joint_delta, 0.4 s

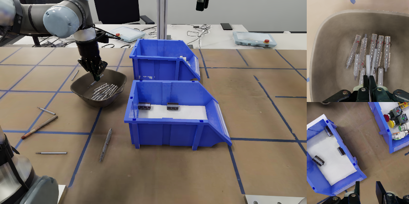R joints 103 -85 80 -86 -90 -47, 492 -126 382, 1 0 -100, 86 -50 1, 28. L joints -88 -106 -110 -53 90 22, 540 261 93, 1 0 -100, -35 -94 0, 5. Camera -68 -18 508, 74 5 -67, 5 -100 -2

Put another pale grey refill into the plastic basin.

R500500500500500500501 L500468482549501570495
